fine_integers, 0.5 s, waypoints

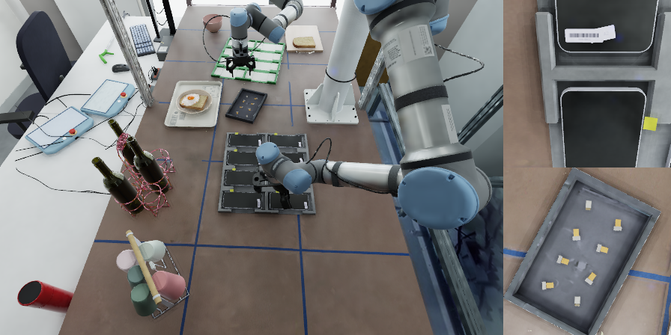R 472 -70 138, -1 -1 -100, 99 16 -1, 88. L 243 600 40, -32 -1 -95, 0 -100 1, 88. Camera 369 1127 995, 3 -58 -82, -100 -4 -1
47225,-7025,13800,-20303,-23970,123,8759,24277,59957,3990,30930,-10,-5054,8760

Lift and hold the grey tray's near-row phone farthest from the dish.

47248,-7001,13813,-20281,-23978,102,8760,24676,59971,1390,30969,24,-5090,8347
